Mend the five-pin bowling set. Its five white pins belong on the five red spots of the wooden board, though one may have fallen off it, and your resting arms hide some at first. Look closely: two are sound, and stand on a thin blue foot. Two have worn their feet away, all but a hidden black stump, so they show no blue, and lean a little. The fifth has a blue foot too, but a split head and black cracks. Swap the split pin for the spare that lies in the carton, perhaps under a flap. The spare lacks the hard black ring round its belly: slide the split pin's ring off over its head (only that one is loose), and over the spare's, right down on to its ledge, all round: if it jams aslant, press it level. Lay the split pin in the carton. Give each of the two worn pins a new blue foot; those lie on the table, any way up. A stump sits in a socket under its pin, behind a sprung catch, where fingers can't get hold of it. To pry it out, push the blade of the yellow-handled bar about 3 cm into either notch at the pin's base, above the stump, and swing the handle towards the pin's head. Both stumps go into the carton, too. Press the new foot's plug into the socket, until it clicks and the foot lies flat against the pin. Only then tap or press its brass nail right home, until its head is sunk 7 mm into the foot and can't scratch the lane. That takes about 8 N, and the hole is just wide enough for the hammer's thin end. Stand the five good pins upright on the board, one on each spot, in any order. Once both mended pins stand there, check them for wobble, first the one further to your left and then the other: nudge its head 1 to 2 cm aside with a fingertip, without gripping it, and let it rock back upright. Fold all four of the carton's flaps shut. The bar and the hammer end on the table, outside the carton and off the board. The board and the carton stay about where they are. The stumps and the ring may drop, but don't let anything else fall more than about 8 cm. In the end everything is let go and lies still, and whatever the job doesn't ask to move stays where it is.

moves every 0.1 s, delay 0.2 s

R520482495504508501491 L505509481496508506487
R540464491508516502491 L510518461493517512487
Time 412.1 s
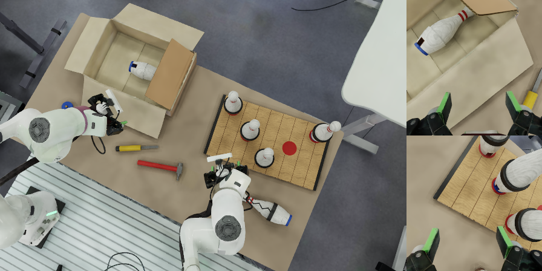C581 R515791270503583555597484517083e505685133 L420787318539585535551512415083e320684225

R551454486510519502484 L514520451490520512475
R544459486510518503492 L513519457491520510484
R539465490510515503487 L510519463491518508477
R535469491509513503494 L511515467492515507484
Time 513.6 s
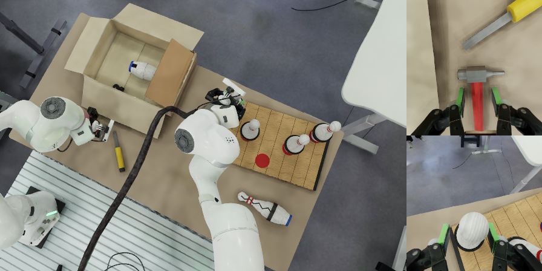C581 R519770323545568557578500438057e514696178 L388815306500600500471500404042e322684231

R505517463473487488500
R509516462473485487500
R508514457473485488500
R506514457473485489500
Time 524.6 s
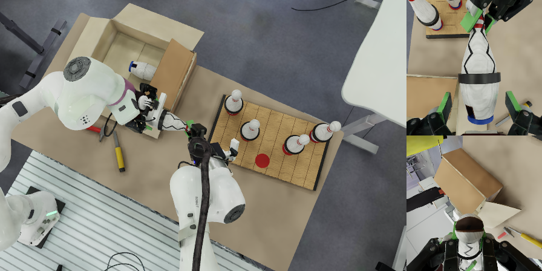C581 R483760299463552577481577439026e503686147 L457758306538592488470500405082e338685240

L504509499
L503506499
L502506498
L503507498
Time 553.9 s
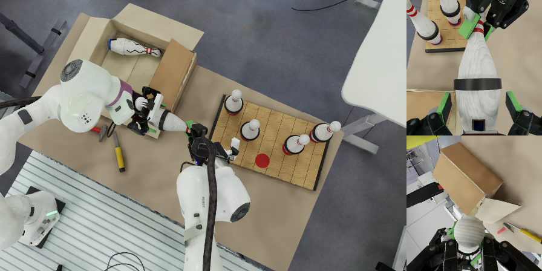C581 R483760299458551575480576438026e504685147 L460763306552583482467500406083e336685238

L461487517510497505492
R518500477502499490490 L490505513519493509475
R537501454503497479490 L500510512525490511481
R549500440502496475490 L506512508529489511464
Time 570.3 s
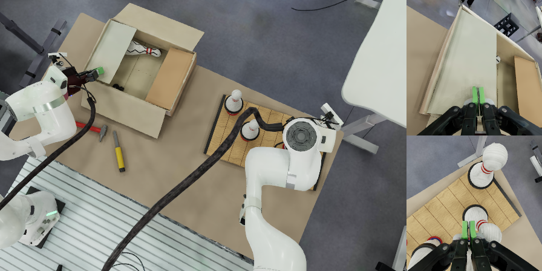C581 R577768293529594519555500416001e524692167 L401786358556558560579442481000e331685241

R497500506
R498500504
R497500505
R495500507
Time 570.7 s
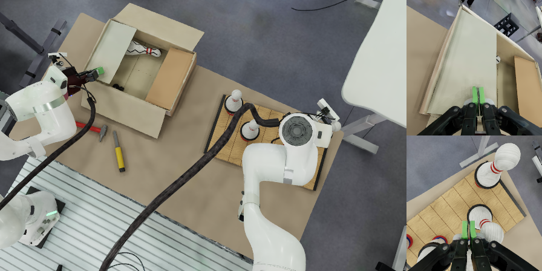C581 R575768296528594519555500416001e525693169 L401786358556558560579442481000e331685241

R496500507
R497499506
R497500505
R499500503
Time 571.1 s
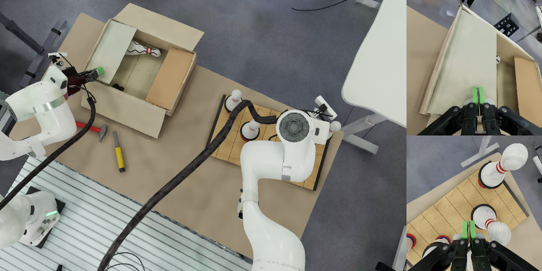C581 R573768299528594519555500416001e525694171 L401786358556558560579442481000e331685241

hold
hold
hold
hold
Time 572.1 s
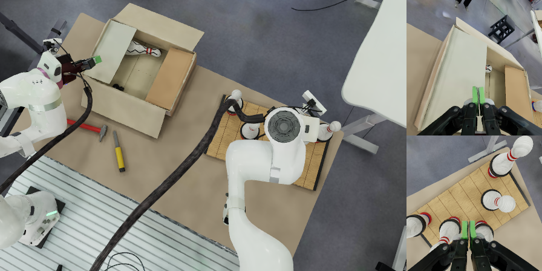C581 R553755296519596522563505422001e516690163 L401777369560558555576437483000e332686244

R437489479503488508499 L506498551494503496500
R436494481502488509499 L505501550494503496500
R437507491504485511499 L505501552494503495500
R439517499506481513499 L505500552494503495500
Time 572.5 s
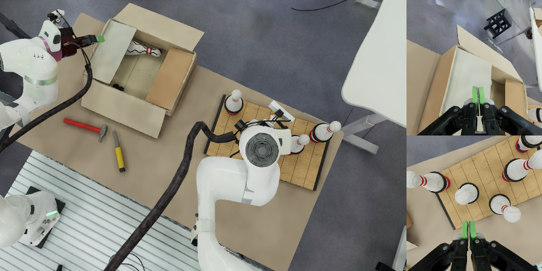C581 R526750288504596528575516435001e505686152 L403778390567559546571431486000e341691258

R447532509510479514499 L506502551493504495500
R450539515512477514499 L505503552493504495500
R456544520514478514499 L505510551491504494500
R458545523515480514500 L506515549490505493500
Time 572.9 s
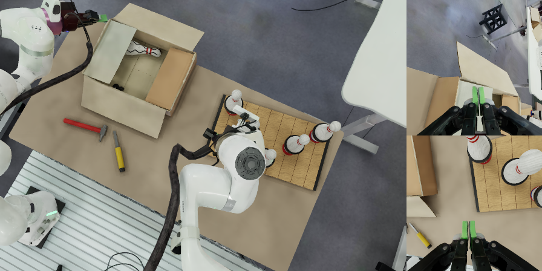C581 R501761290476590535586537464001e503686151 L404779410573557536564424490000e347703276

R460545524517482513499 L505530535488507491500
R458545523518482512499 L503539523487507489500
R460543523519484511499 L503543510488506489500
R478525515512492507499 L504522506495503494500
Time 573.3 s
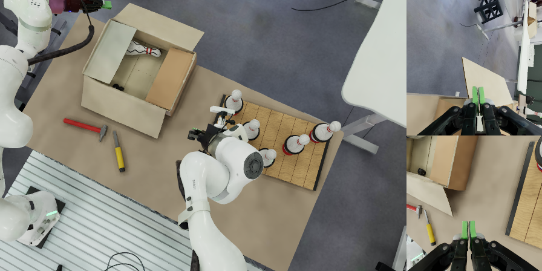C581 R483781299448574542582557501001e509689162 L405791424583553519554416500000e347722294

R479524516512492507499 L504520502494503495500
R484512509509493504499 L504509500496502496500
R478527513513493507499 L500519502499502498500
R488519510511495504499 L500508504
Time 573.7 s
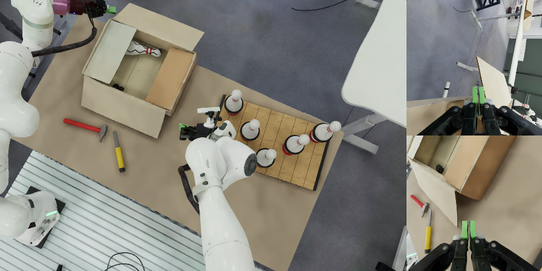C581 R471792305434560546574564522001e515694175 L406801424587547510547412507000e343733302

R476526514515492508500 L504509501
R486519510511494504499 L502509502
R491522508505499503499 L505513501
R496520504 L511511502
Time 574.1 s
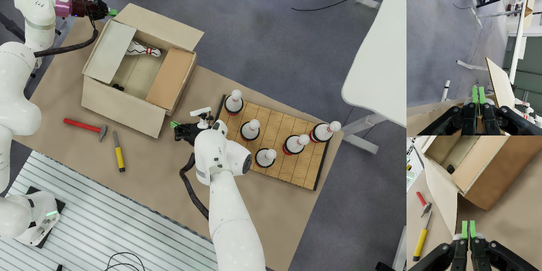C581 R463802310425545548565564541001e520701185 L406806424587548510547412506000e343738303

R486516507 L517508502
R484517511 L519504502
R485507512 L517499501
R486502510 L514500501
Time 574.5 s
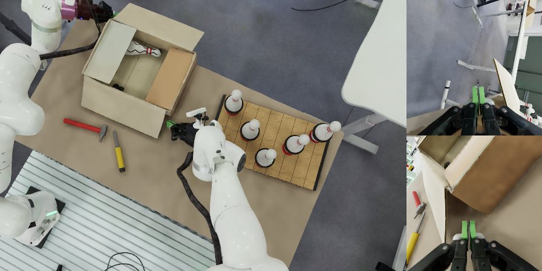C581 R459809312425546548565564541001e521706192 L412808424588547510547412506000e344740304

R490500507 L510501501
R494501505 L507501502
R499501502 L503501502
L502501502
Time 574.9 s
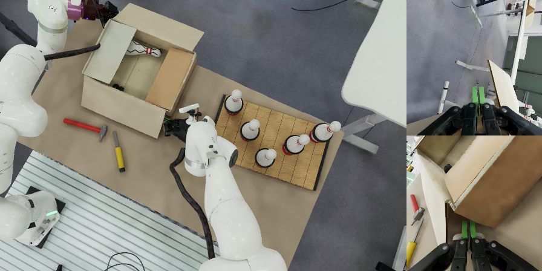C581 R454810315425546548565563541001e520709195 L416808424588547510547412506000e346740304

L501501502
L501501502
L501501502
L501501502
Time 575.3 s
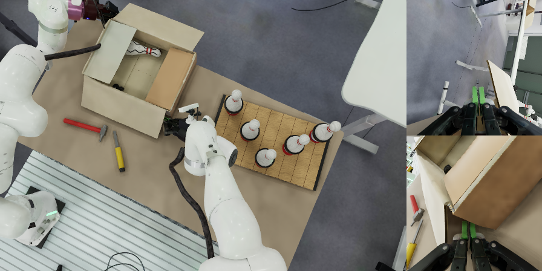C581 R454810315425546548566563541001e520710195 L416808424588547510547412506000e346741304

hold
hold
hold
hold
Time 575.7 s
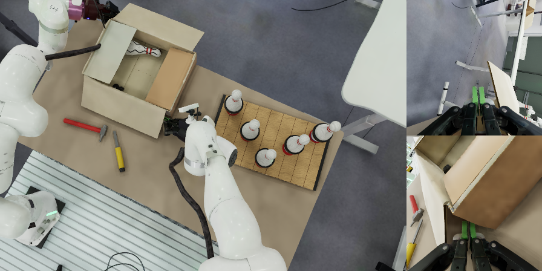C581 R454810315426546549566563541001e519708193 L416808424588547511547412506000e346741304

R495488488 L502486504
R490475476 L504473508500501500500
R489463471501502500499 L503464506499503500500
R492462476500506500499 L500468502499504500500
R497462488500508500499 L496471496500504500500
R499460495500508500499 L496470492500504501500
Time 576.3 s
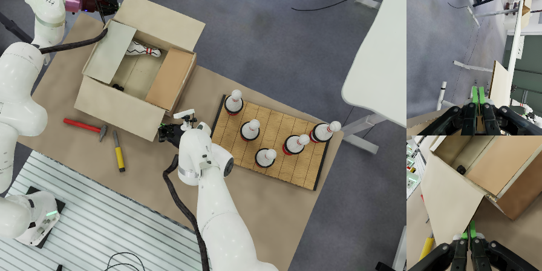C581 R450797306428546552567563539001e515700184 L417795427588546508546411504000e345741304

R503458507498507499499 L495469485499504501500
R507463513497507497500 L493471482499503501500
R509471523495507495500 L491479478
R510478526494507494499 L490484476
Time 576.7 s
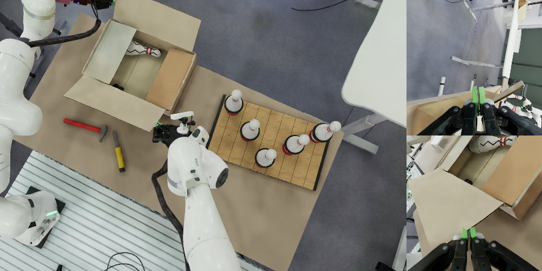C581 R451780308435548559573562529001e510693175 L416783423588547504547412502000e343734302

R508488521495504495499 L493491480
R509494524495503495499 L492495480
R513497529493503495500 L491498477
R511497528494503495500 L491498478
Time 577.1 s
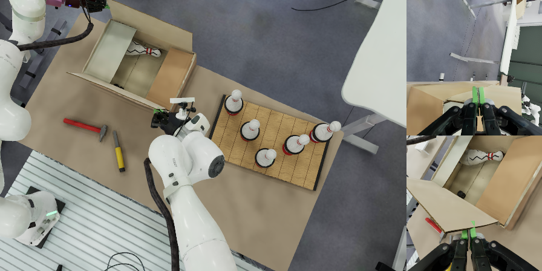C581 R455773317443557560579558520001e508694176 L412777415588547503547412502000e342721295

R507504526495501495499 L493501477
R508510528494500495499 L495507475
R507509527494500496500 L496508477
R504514526496500497499 L499508479
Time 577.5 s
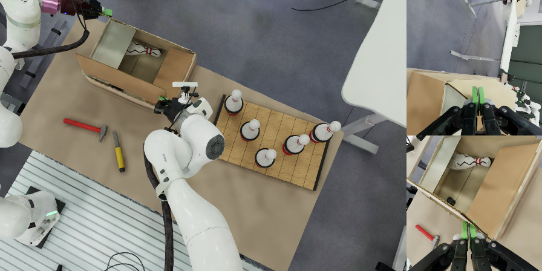C581 R459774328450566556584553513001e508699184 L409778406588547503547412502000e342713289

R500516522497500497499 L501512482
R499519521497500497499 L502515481
R501517517 L501511486
R501512510 L500507491
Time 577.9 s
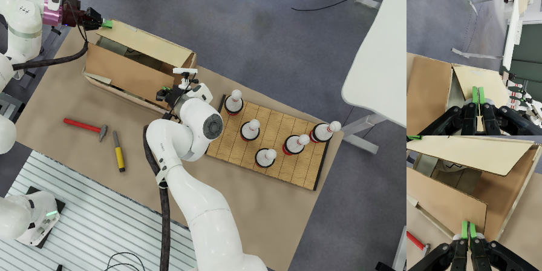C581 R460781338453570553586550510001e508705192 L410783398588547503547412502000e342708285

R499511507 L500508494
R500509506 L500506495
R500508505 L500505495
R500507504 L500504496
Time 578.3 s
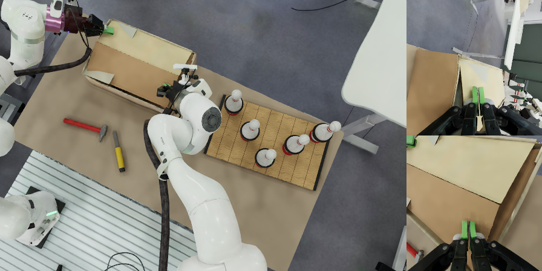C581 R460786341453571552586550510001e508710197 L410786396588547503547412502000e342707284

R500507504 L500505496
R500507504 L501504496
R501507503 L500505496
R500506503 L500504497
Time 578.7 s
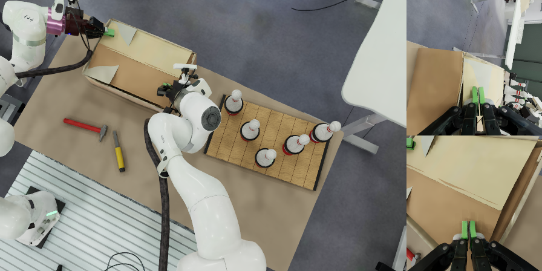C581 R459788342453571552586550510001e507711199 L410788395588547503547412502000e342707284

R500504502 L500503497
R500501502 L500503497
L500503497
L500503497
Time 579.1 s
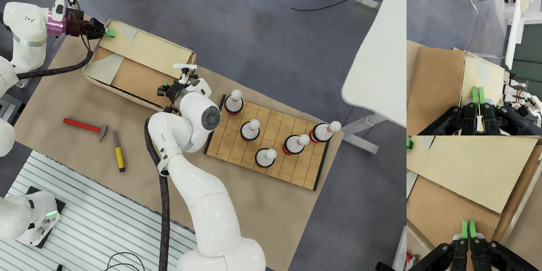C581 R459790343453571553586550510001e507712200 L410788394588547504547412502000e342707283

L500503497
L500503497
L500503497
L500503497
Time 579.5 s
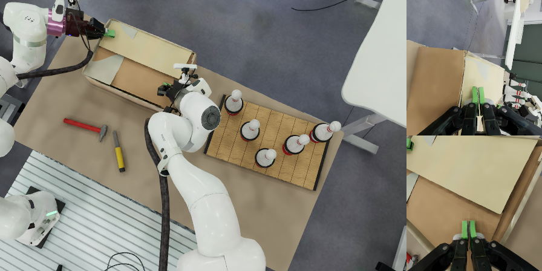C581 R459790343453571553586550510001e507712199 L410788394588547504547412502000e342707283

L500503498
L500503498
L500503498
R496477490500500500514 L498483495
R491453481500500500513 L497464493
R482447461500500500540 L492450485500501500540
R478462450499500500537 L488455478499501500540
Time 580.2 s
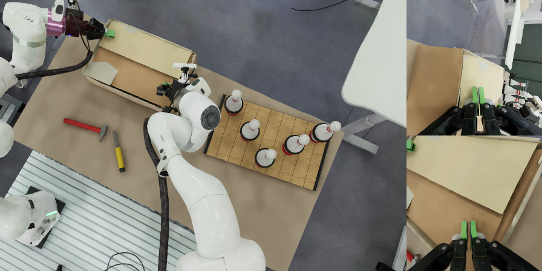C581 R457780341452570553586550510012e506708195 L410782393588547504547412502000e341704280

R479478453500500499540 L488468477499500500540
R482477461500500500540 L490471480500500500540
R489483472500501500540 L493478486500500500540
R493490480500500500540 L494486490500500500540
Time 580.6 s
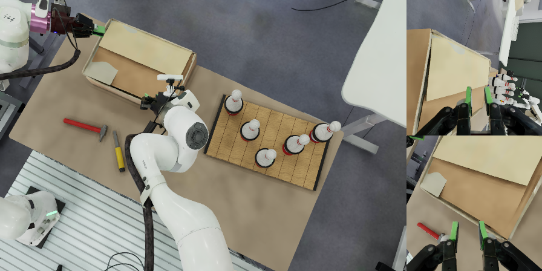C581 R448766322453571552586550510039e504696180 L406766385588547503547412501027e337696271

R498497492500500500535 L497494496500500500540
R500500498500500500526 L499497498499500500539
R501501499500500500518 L500498500499500500531
R500501499500500500509 L499498500500500500523
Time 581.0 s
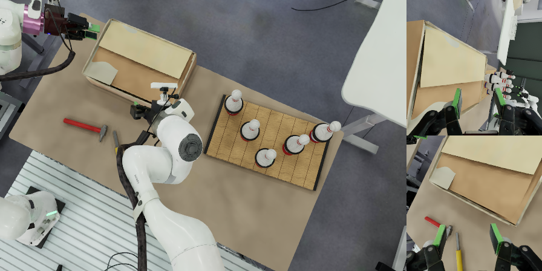C581 R446763318453571552586550510074e503693174 L404763383588547503547412502060e335694267

L499498500500500500515
L499498500500500500507
hold
hold
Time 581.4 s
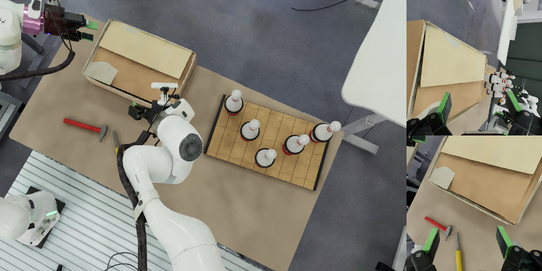C581 R446764318453571552586550510083e503693174 L404763383588547503547412502083e335694267

hold
hold
hold
hold
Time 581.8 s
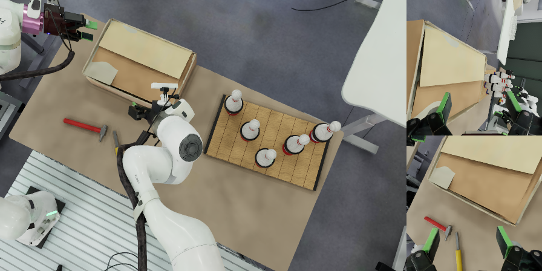C581 R446764317453571552586550510083e503693174 L404763383588547503547412502083e335694267

hold
hold
hold
hold
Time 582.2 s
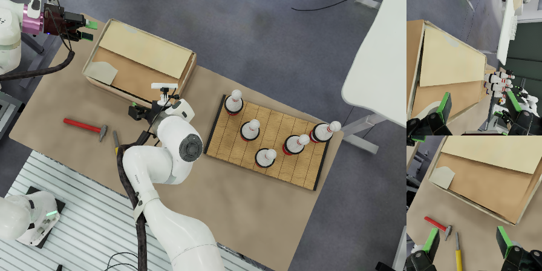C581 R446764317453571552586550510083e503693174 L404763382588547503547412502083e335694267

hold
hold
hold
hold
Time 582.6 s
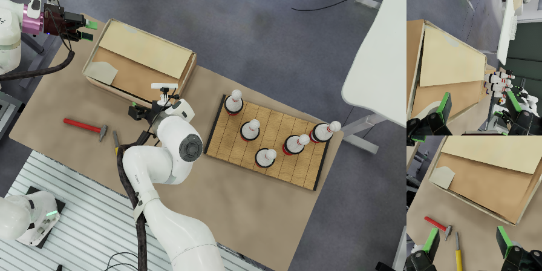C581 R446764317453571552586550510083e503693174 L404763382588547503547412502083e335694267

hold
hold
hold
hold
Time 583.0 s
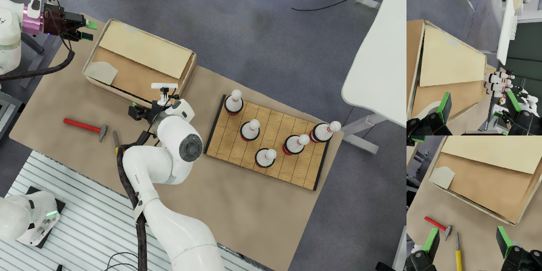C581 R446764317453571552586550510083e503693174 L404763382588547503547412502083e335694267

done
